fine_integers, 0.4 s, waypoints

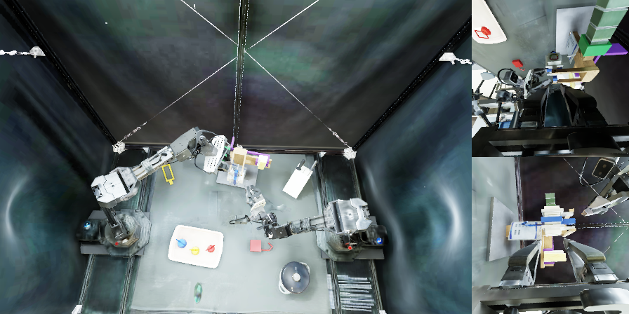R 174 -51 183, 87 49 -1, 2 -1 100, 45. L 211 24 279, -9 -44 -89, 98 -22 1, 24. Camera -205 21 1227, 44 -2 -90, 1 -100 3
17386,-5087,18266,9500,15804,15778,4482,21101,2423,27895,21840,17505,-5162,2445

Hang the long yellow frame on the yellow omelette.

16959,-8166,14811,12388,18599,17000,4445,25956,16611,21253,26038,12996,-4711,2518
